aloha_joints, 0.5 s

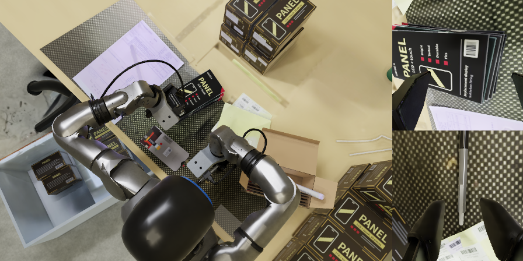R joints -111 -23 100 -1 27 0 79, 165 12 43, -34 -17 -92, 14 96 -23, 34. L joints 17 84 24 -30 -1 4 -64, 220 220 75, 33 -27 -90, -88 26 -40, 77. Camera 80 7 916, 15 13 -98, 65 -76 0
[0.290, 1.460, 0.411, -0.521, -0.020, 0.074, -1.115, 0.95, -1.936, -0.395, 1.738, -0.011, 0.468, -0.007, 1.372, 0.42]

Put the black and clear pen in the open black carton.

[0.290, 1.460, 0.411, -0.521, -0.020, 0.074, -1.115, 0.95, -1.941, -0.406, 1.780, -0.073, 0.464, 0.034, 1.305, 0.41]
